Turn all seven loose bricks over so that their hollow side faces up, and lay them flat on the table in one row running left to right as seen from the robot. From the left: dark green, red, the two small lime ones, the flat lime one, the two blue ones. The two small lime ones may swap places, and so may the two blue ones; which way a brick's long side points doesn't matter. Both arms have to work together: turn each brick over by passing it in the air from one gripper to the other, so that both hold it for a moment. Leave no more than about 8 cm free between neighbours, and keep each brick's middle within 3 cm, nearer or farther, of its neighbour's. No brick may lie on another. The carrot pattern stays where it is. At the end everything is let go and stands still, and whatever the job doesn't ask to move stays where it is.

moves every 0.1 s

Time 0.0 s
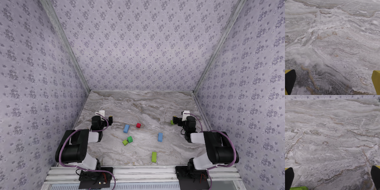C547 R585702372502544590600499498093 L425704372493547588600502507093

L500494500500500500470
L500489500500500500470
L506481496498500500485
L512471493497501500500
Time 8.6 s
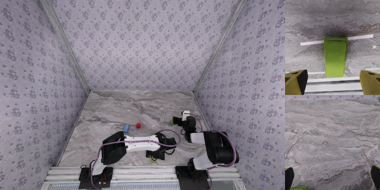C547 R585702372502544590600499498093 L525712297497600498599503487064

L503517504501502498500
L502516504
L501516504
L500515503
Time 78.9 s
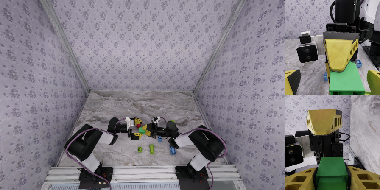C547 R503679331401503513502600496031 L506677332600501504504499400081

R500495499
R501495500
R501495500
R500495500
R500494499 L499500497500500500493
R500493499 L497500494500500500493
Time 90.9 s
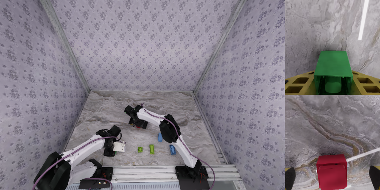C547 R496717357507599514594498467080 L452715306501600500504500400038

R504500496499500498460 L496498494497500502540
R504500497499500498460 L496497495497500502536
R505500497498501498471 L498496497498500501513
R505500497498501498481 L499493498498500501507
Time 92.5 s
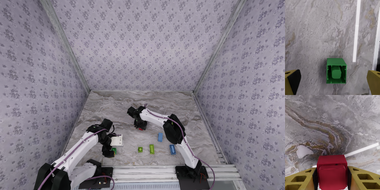C547 R503714350505599510594498467031 L458702308533594496505494400081

R480448500509494536490 L535472520505502472500
R478454500510493538490 L535471522506501472500
R477459498510492538490 L535470522507501471500
R478461496510491538490 L535469523507501471500
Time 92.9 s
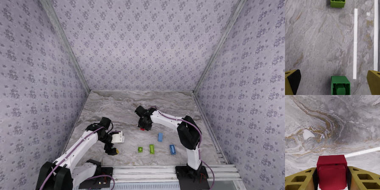C547 R505707346481597513592522468031 L465698311552585497505493400081

R475457497511491539490 L534469523507501471500
R474453498512490540490 L533469523506501471500
R474450498513490540490 L533469522507501471500
R475448497514490540490 L532469521506500471500
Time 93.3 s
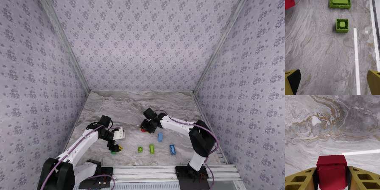C547 R506704342460590515585543470031 L472695315566575498504494400081

R477447496514490540490 L531470520505500471500
R477446495514490540490 L530471519504500471500
R478444495514490541490 L529471518504500471500
R479442494515490541490 L529469518504500471500
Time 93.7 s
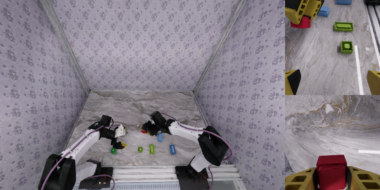C547 R506700338435574517570567475031 L480691319582557501505495400081

R480439493515490541490 L529467518504500471500
R481436492516490541490 L529466519504501471500
R483434491516490542490 L529465518505502471500
R485435490517490542490 L528464517506503471500
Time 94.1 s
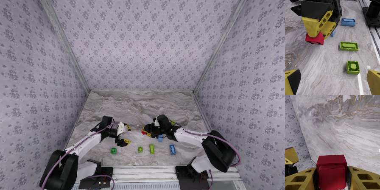C547 R506696334418554518550584478031 L486688324592539505508493401081

R486435490517490542490 L525463516507503471500
R487434491518489541490 L522462514508503471500
R488434492519489541490 L519461513509503471500
R490441492518490536490 L520460510511504474500
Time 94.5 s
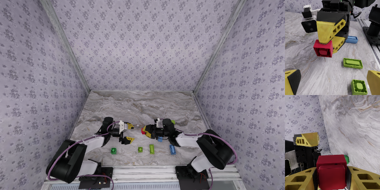C547 R505691333407531518528594482031 L491687327597522507509489401081

R493446490518490532490 L522460507512504476500
R495446491518491526490 L525462503513505481500
R497449492517492520490 L526464500513504485500
R498455491516493515490 L519467501513502489500
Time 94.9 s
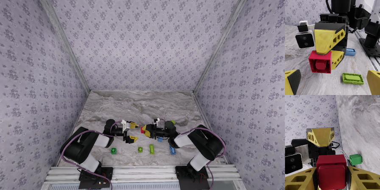C547 R503686333402513517510598486031 L498684328600507503504490401081

R499463490514494512490 L514471504511500492500
R500468490513494510490 L512477506509499494500
R500471490512494509490 L513482506508499495500
R500473490511494508490 L511483507508499496500
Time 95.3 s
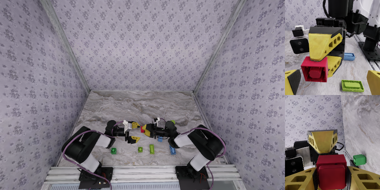C547 R503684333402510517508599488031 L501682327600505503503492400081

R500474490511494508490 L510482508508499496500
R500474490511494507490 L511481507508499496500
R500474490511494507490 L511482506508500496500
R499475489511494507490 L511482504507501496500
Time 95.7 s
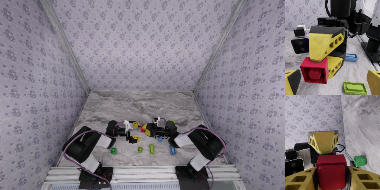C547 R503684334402509518507599488031 L503682328600505506506492400081

R499475489511494507490 L511482503507501496500
R499475488510494507490 L510482502507502496500
R499475488511494507490 L509482502507502496500
R499475489511494507490 L506483502507502496500
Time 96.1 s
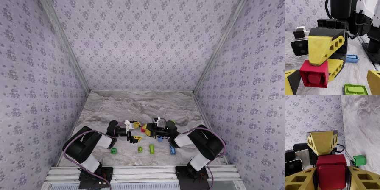C547 R504684334402509518507599488031 L504681328600505506507493400081

R499475490511494507490 L505484502506502496500
R499475490511494507490 L506484502506502496500
R499474490511495507490 L505484502506502496500
R499475490511495507490 L505484502507502496500
R499475490511495507490 L505484502507502496500
R499475490511495507490 L505484502507502496500
R499475490511495507490 L505484502507502496500
R499474490511495507490 L505484502507503496500
R499475491510495507490 L504485502506502496500
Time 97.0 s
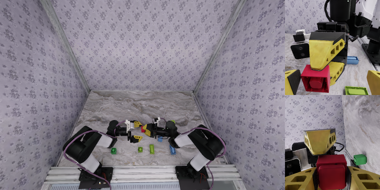C547 R504684333402509517507599489031 L505680328600504505506495400081

R499476492510496507490 L502489502504501497500
R499478493509496506490 L501493500503501498500
R499479493509497506490 L501494500502501498500
R499480494508497505490 L501494500502501498500
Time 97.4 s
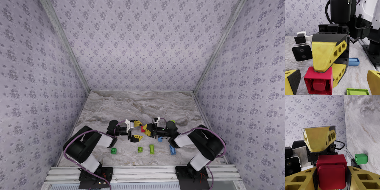C547 R504683333402507516506599490031 L505679329600503506506497400081

R499480494508497505490 L501494500502501498500
R499480494508497505490 L501494500
R499480494508497505490 L501494500
R499480494508497505490 L501495500
